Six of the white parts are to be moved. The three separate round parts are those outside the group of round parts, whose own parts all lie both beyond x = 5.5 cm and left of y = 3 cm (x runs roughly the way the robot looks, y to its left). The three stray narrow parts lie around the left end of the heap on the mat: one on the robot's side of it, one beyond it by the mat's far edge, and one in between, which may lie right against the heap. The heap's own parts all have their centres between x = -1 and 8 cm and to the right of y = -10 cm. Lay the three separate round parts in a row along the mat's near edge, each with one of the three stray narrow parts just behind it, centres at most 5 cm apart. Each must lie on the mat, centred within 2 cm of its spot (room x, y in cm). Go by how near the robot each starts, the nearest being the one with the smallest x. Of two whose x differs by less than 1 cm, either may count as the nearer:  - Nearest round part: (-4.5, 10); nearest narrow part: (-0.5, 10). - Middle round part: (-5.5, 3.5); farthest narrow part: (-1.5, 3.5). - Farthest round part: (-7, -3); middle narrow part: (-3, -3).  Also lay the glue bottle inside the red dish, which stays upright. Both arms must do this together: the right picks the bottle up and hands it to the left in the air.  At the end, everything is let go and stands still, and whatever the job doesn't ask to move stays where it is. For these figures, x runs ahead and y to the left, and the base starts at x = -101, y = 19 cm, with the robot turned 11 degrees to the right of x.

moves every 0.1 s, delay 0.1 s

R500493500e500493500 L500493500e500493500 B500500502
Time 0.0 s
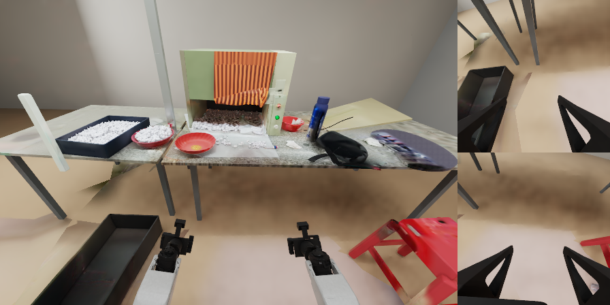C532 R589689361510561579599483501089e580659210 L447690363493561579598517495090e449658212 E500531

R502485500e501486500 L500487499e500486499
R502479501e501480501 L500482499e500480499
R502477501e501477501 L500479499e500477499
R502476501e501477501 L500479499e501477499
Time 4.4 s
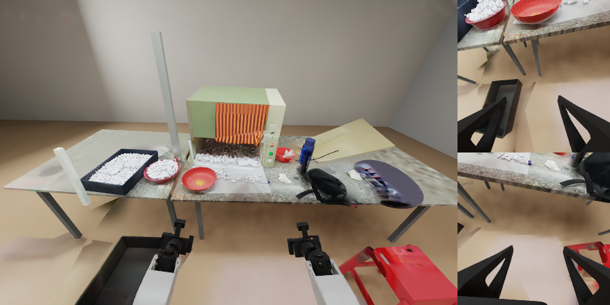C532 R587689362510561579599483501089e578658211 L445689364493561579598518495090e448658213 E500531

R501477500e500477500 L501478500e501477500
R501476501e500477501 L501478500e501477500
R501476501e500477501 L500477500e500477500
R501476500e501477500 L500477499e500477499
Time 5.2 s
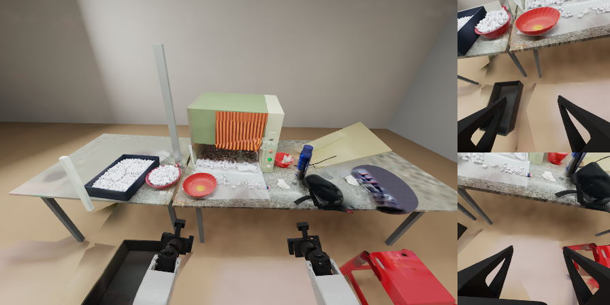C532 R589685359510561579599483501089e580655207 L446685361493561579598518495090e449654209 E500531

R501477500e501477500 L500477499e500477499
R501477500e501477500 L500478500e501477500
R501477500e500477500 L501478500e501477500
R501477500e500477500 L501477500e500477500
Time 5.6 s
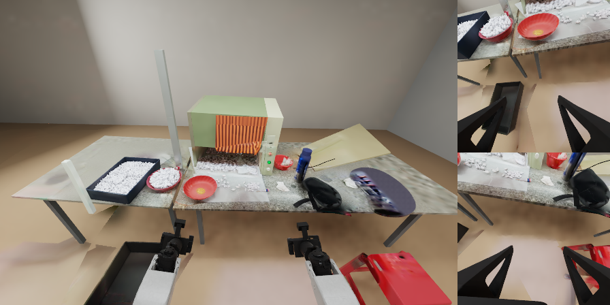C532 R588689361509561579599483502089e581658209 L446689361492561579598518496090e451658210 E500531

R501482501e500483501 L501484499e500483500
R501490501e501490501 L500491500e500490500
R501495500e500495500 L500496500e500495500
R501497500e500497500 Le500497500
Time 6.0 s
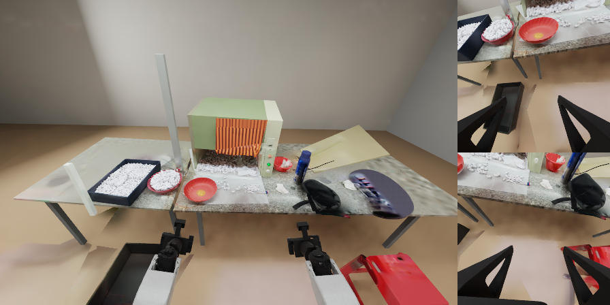C532 R587691361509561579599483501089e579660210 L445691363493561579598518495090e449660211 E500531

Re500497500 Le501497499
R500498500e501497500 Le501497499
hold
R501498500
R501498500
R501498500
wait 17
R501500498498496498460 L508499496500504496460
R502502496495491496460 L515499491499508493460
R507503494493487493465 L519501486499512490464
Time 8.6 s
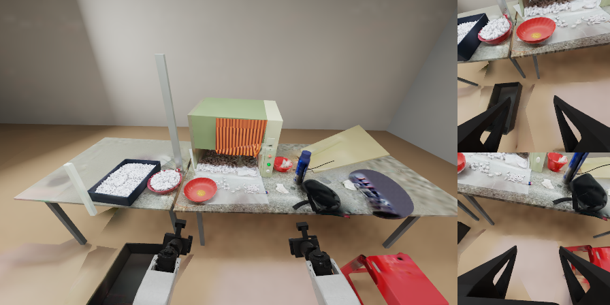C532 R586691361506563578598483506065e582660210 L447691362498562578599514492065e448660210 E500531

R511503494492486492485 L520500484499513490484
R513502494492485491500 L521500483499514489500
R511501495493485491500 L523499483499515489500
R511502495492485491500 L523499484500514489500
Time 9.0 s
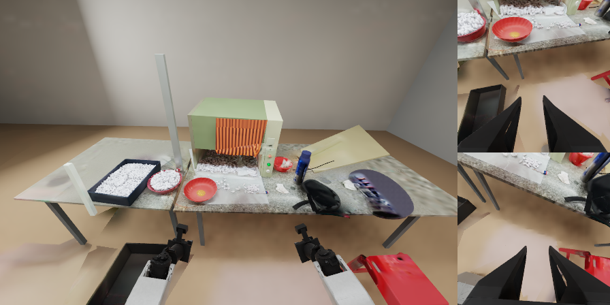C532 R587694357496571570593477529039e600656211 L457692356523562575596497473038e441659206 E500531

R512503494492485491500 L522500484500514489500
R513502495492485491500 L523500484499514488500
R514501496493485491500 L523501483499514489500
R513501496493485492500 L520502484499514489500
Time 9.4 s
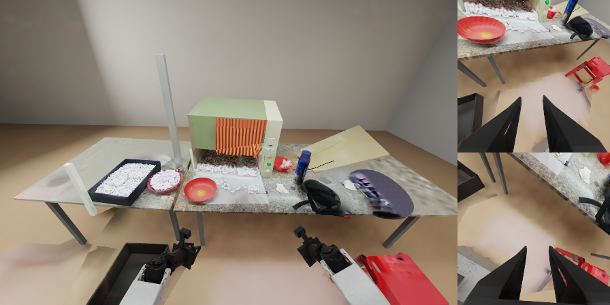C532 R589697354489580560581473552039e618648215 L468690349549555568586480454038e435657204 E500531

R512501496492485492500 L522503483498514489500
R513501496492485491500 L522502484498514489500
R513500498493484491500 L522500485499514489500
R513499499494485492500 L521499487500514488500
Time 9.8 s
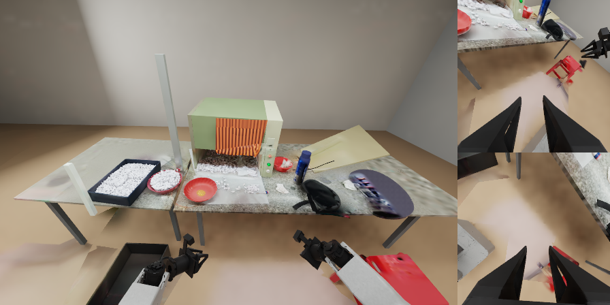C532 R591700350484588546564474572039e631639222 L478692342571546553570465438038e430656205 E500531

R513499498493485492500e518479519 L521499487500514488500
R511500498493485492500 L521500487499514489500
R509501498493485492500 L522499487499514489500
R509501497493485492500 L521498488500513489500
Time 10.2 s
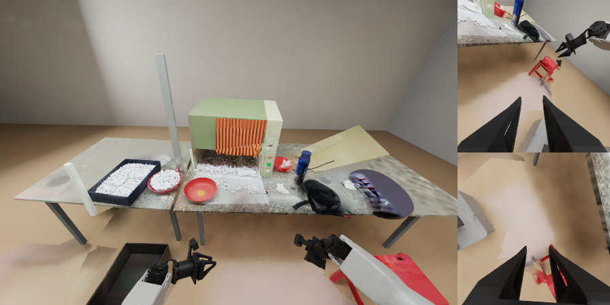C532 R593702347484594532544478587039e639632229 L489692335587533536548453426038e428655209 E500531

R511499499493485492500 L521499488500513488500
R511498500494485493500 L522500487499514488500
R510498500494486493500 L521500489499513489500
R507498501496492495500 L513497495500508493500
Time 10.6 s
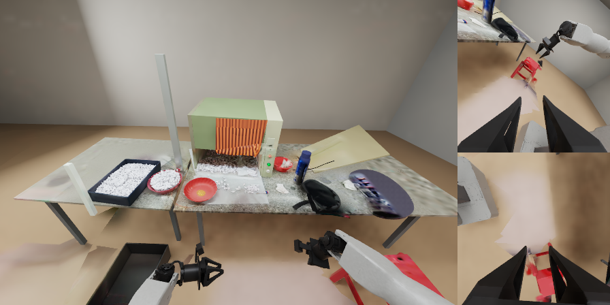C532 R596704344488598518521485597039e643626236 L498693328597517517523446419038e429656215 E500531

R505498501497493496500 L511497497500506494500
R505499499496491496500 L511498494500507494500
R505501497496491496500 L511500495499506495500
R505499501498494497500 L510498496500505496500
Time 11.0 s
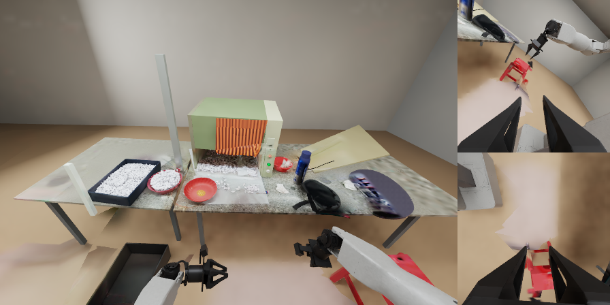C532 R597705342491599510508491599039e643624240 L503692325599508506510443418038e431656219 E500531

R504499501497494497500 L507497497500504496500
R504500498496493496500 L505498498500504496500
R503500499497493496500 L506498498500503497500
R503499500497493497500 L506498498500503497500
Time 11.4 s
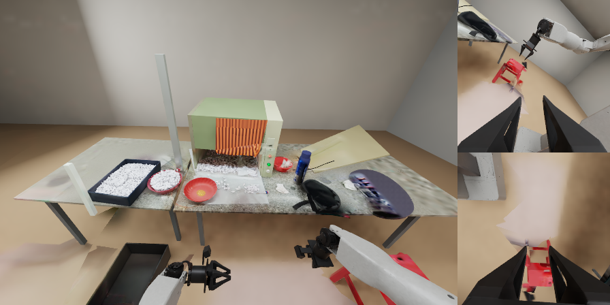C532 R599706341495600504499496600039e644623243 L506692323600503500502443418038e432656222 E500531

R503500499497493497500 L504497498500502498500
R503501499497493497500
R501500500498495498500 L500498501
R500498501 L499498501
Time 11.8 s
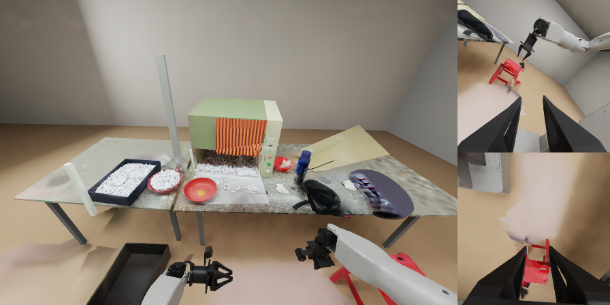C532 R600706340499600500489500599039e643622245 L507692322600501498499443418038e433656223 E500531

R499498502 L499498500
R499499501
R498499500
R498499500
R498499500
R499498500
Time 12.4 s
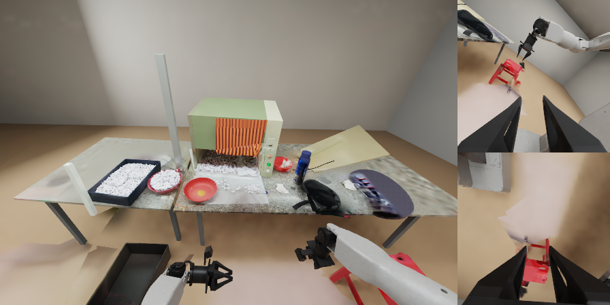C532 R600706340499600499488500599039e643622246 L507692323600501498499443418038e433656223 E500531

R500498500
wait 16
B505501500
B510502500
B514503500
B518505500
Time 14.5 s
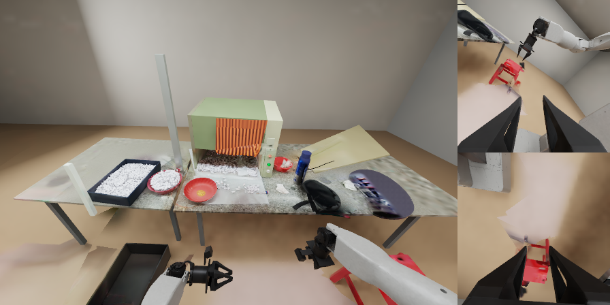C532 R600706341499600499488501599039e643622246 L507692323600501498499443418038e433656223 E500531

B519505500
B520506500
B520506500
B520506500
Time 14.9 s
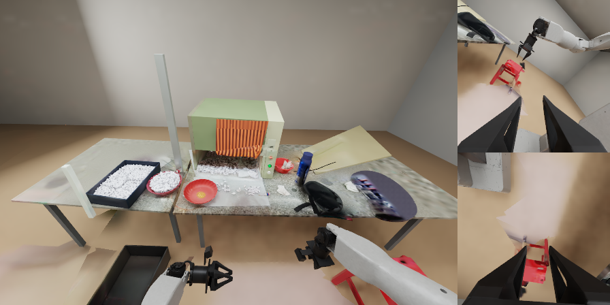C532 R600706341499600499487501599039e643621247 L507691323600501498499443418038e434656223 E500531

B520506500
B520506500
B520505500
B520505500
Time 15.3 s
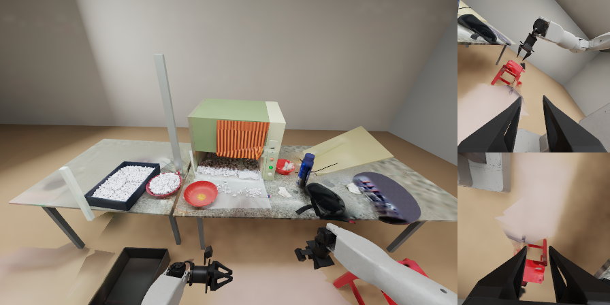C532 R601702340499600499488501599039e645617246 L509688322600501498499443418038e435652223 E500531

B520505500
B520506500
B520506500
B520506500
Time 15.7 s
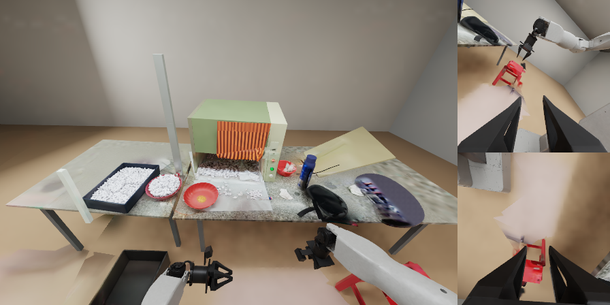C531 R600704341499600499488501599039e643619246 L507690323600501498498443418038e433654224 E500531

B520506500
B520506500
B520506500
B520506500
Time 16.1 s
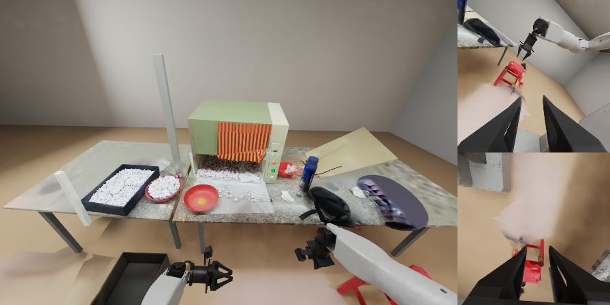C533 R603707339499600499487501599039e647622245 L510693321600501499499443418038e437657221 E500531

B520505500
B519505500
B519505500
B519506500
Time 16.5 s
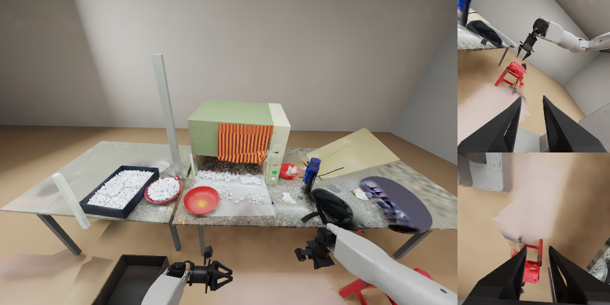C532 R600706340499600499489501599039e643621245 L507692323600501497498443418038e433656224 E500531

B520506500
B520506500
B520506500
B520506500
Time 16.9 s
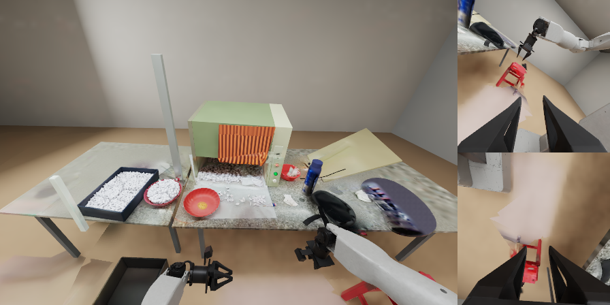C532 R600704341499600499489501599039e642619246 L507690324600501497498443418038e432654225 E500531

B520505500
B520505500
B520505500
B520506500
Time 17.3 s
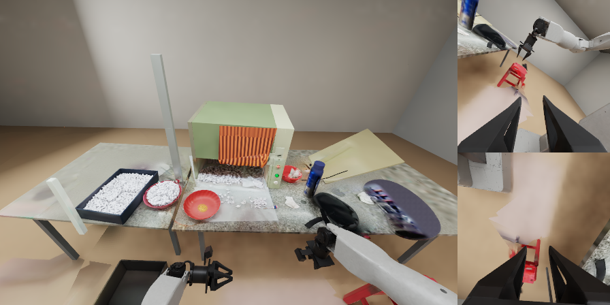C531 R599704343499600499488501599039e642620249 L506690326600501497498443418038e432654227 E500531

B520506500
B520506500
B520506500
B520506500
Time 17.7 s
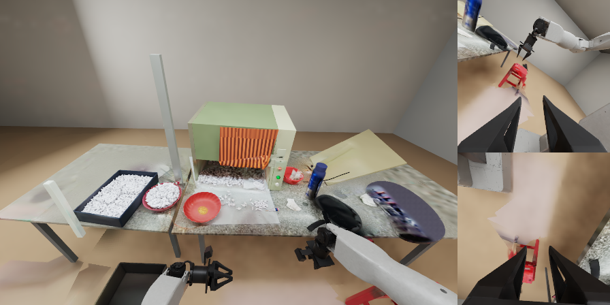C532 R603702339499600499488501599039e646617244 L510688321600501498499443418038e436652221 E500531

B520506500
B520505500
B520505500
B520505500
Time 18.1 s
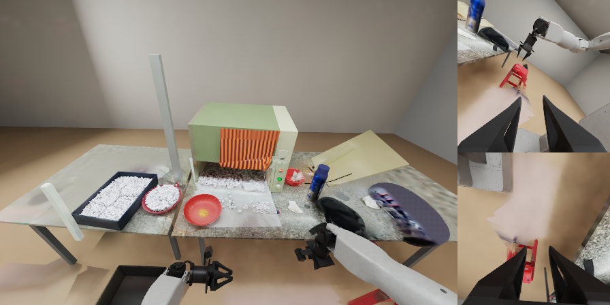C532 R600705342499600499488501599039e643620247 L507691324600501498499443418038e433655224 E500531

B520506500
B520506500
B520506500
B520506500
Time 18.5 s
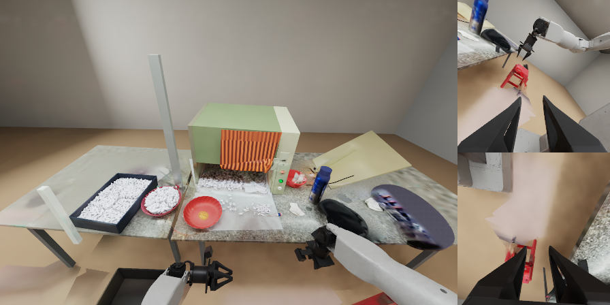C532 R602705339499600499488501599039e645621245 L509691322600501498498443418038e435655222 E500531

B520506500
B520506500
B520506500
B520505500
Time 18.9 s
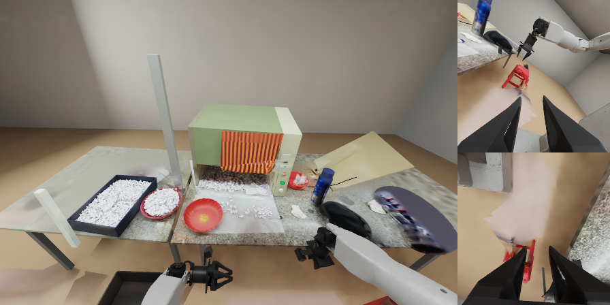C531 R599701341499600499487501599039e643616247 L507686323600501499499443418038e434651223 E500531

B520505500
B520505500
B520506500
B519506500
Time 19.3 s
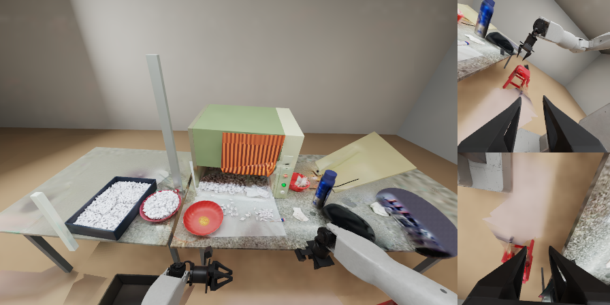C531 R597704337499600499489501599039e640620242 L504690320600501497498443418038e430654221 E500531

B519506500
B519506500
B520505500
B520505500
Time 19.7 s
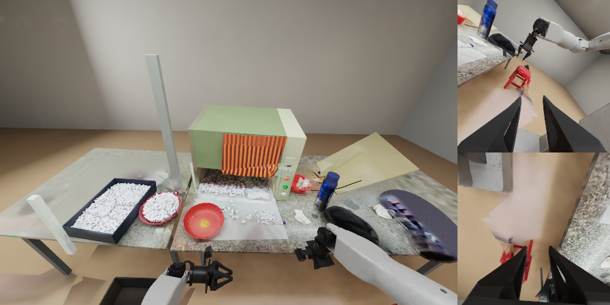C532 R600704340499600499489501599039e643619245 L508690323600501497498443418038e433654224 E500531

B520505500
B520506500
B520506500
B520506500
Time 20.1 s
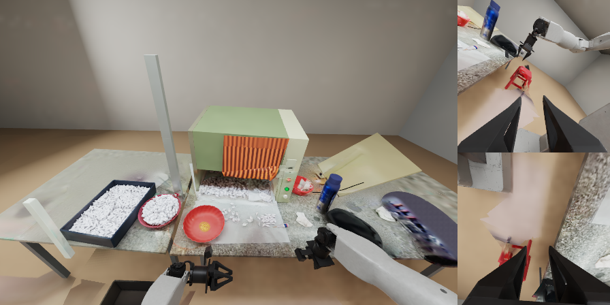C532 R600705343499600499487501599039e644620249 L507691324600501499500443418038e435655224 E500531

B520506500
B520506500
B520506500
B520506500
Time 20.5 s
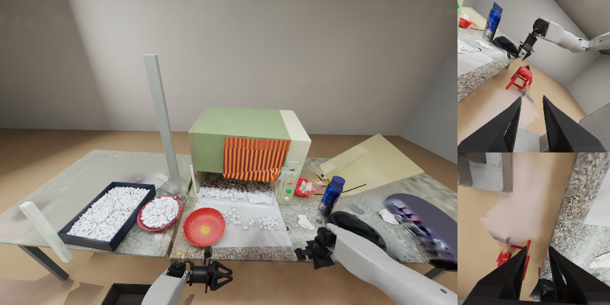C533 R601707340499600499488501599039e644622245 L508692323600501498498443418038e434657223 E500531

B520505500
B520505500
B520505500
B520506500
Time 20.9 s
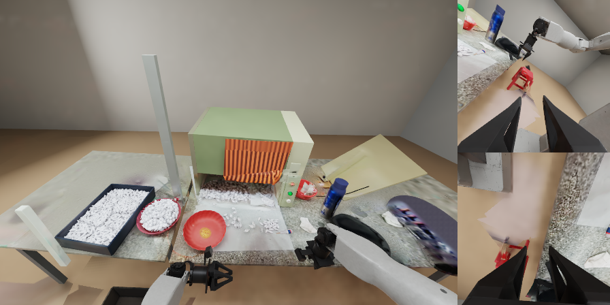C532 R597704337499600499489501599039e640619242 L504689320600501497498443418038e429654221 E500531

B520506500
B520506500
B520506500
B520506500
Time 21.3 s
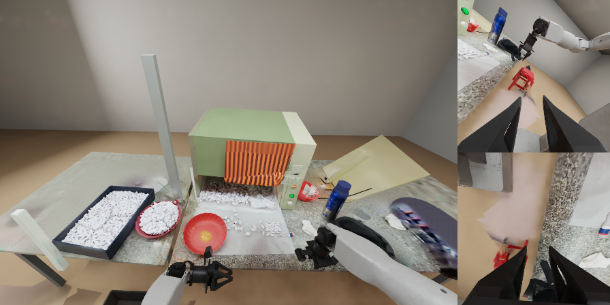C532 R602707344499600499488501599039e645622249 L509692325600501498499443418038e436657225 E500531

B520506500
B520505500
B520505500
B519505500
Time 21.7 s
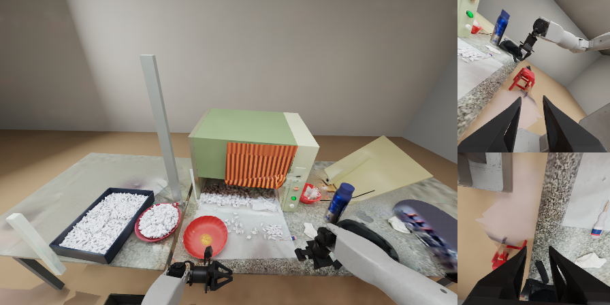C531 R601703341499600499488501599039e644618247 L508688323600501498499443418038e434653224 E500531

B519506500
B519506500
B520506500
B520506500
